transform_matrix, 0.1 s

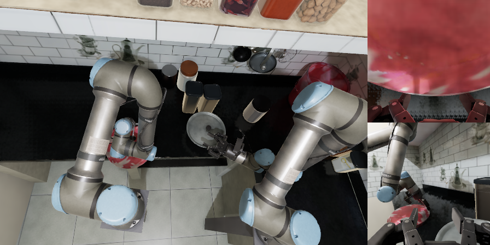R 384 -13 203, 34 94 3, 94 -34 -9, 65. L 491 430 11, 46 8 -88, -18 98 0, 88. Camera -36 190 1173, 45 -7 -89, 11 -98 13
right matrix: 0.073 0.938 0.339 0.384 -0.054 -0.335 0.940 -0.013 0.996 -0.087 0.027 0.203; gripper: 0.065
left matrix: -0.871 -0.176 0.458 0.491 -0.154 0.984 0.084 0.430 -0.466 0.003 -0.885 0.011; gripper: 0.088

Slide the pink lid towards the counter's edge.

right matrix: 0.322 0.852 0.412 0.335 -0.173 -0.375 0.911 0.047 0.931 -0.365 0.027 0.188
left matrix: -0.872 -0.177 0.455 0.469 -0.156 0.984 0.085 0.426 -0.463 0.004 -0.886 0.012; gripper: 0.087
